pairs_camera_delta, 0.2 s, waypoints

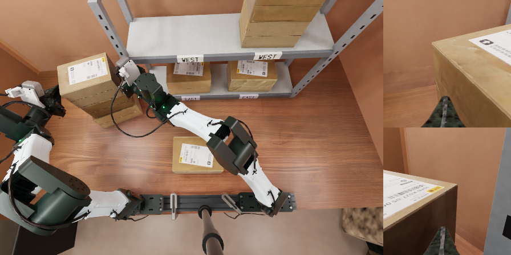R -256 -202 627, -77 -61 20, 64 -74 22, 0. L -458 -135 614, 18 -87 47, 98 18 -6, 0. Camera 786, -4 -33 -94

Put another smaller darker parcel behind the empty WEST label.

R: position x=-16 y=+9 z=+2 rotation rx=-0.2 ry=-0.2 rz=-1.1 | L: position x=+23 y=-5 z=+4 rotation rx=+0.2 ry=+2.7 rz=+1.4
